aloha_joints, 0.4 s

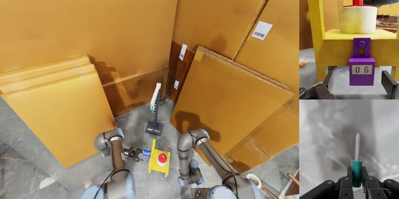R joints -77 -199 -105 34 90 -145, 309 -379 45, 0 0 -100, 40 92 0, 15. L joints -70 -200 -61 -90 32 171, 447 90 123, -19 -98 -9, -98 19 0, 73. Camera -73 52 1576, 70 -1 -72, 0 -100 2
[-1.218, -3.484, -1.062, -1.573, 0.553, 2.983, 0.83, -1.346, -3.474, -1.831, 0.587, 1.567, -2.525, 0.17]

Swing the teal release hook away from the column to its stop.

[-1.265, -3.207, -1.288, -1.520, 0.488, 2.884, 0.61, -1.270, -3.279, -2.073, 0.776, 1.589, -2.292, 0.00]
